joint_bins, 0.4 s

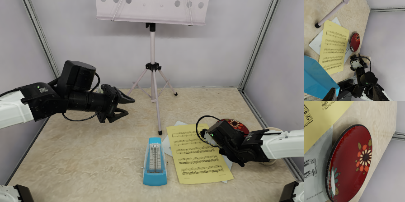R joints 46 76 29 -13 50 -38, 274 -300 95, 78 -29 -55, 51 -20 84, 28. L joints -46 73 66 -25 12 -83, 251 88 286, 42 -74 -52, 26 -45 85, 42. Camera -181 6 666, 77 1 -64, 0 -100 -1

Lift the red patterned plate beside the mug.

128 130 126 129 129 130 76 128 128 128 128 128 128 115
